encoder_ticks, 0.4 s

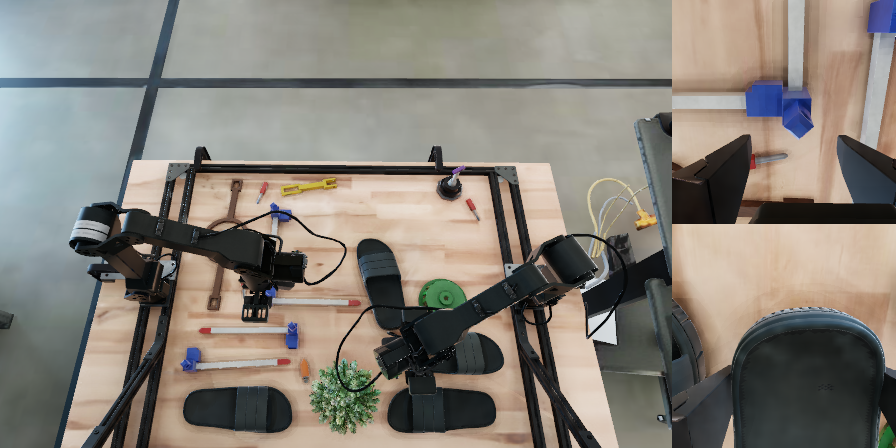R joints 27 109 71 -53 0 24, -145 -162 50, 1 0 -100, 100 3 1, 69. L joints -2 95 65 -63 0 -2, -12 184 95, -1 3 -100, -100 1 1, 46. Camera -294 14 1054, 43 0 -90, 1 -100 0
2354,3286,2854,1441,2049,2322,69,2020,3134,2790,1337,2053,2027,46

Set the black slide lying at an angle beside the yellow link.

2341,3276,2867,1417,2047,2340,28,2020,3134,2790,1336,2053,2027,46
